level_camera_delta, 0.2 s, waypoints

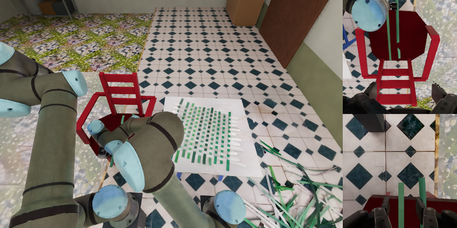R -368 939 445, 1 100 0, -100 1 6, 45. L -450 479 529, 2 87 49, -100 -1 5, 87. Camera 908, -1 77 64, 100 1 0

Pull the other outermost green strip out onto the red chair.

done
